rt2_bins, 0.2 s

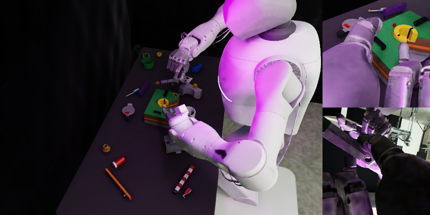R 361 -3 225, 12 76 -64, -44 -54 -72, 12, tips -45 -83 197, -43 -102 196, -28 -77 98, -6 -78 91, 12 -85 82. L 376 115 157, 64 -76 5, -54 -51 -67, 38, tips -50 73 197, -48 120 197, -26 79 99, -6 81 93, 13 87 83. Camera 227 890 994, 16 -67 -72, -97 -22 0

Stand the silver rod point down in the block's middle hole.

0 131 130 130 129 136 124 255 128 128 128 128 128 128 128 128 128 128 128 128 128 128 128 128 128 128 128 128 128 147 128 128 128 128 128 128 128 128 128 128 128 128 128 128 128
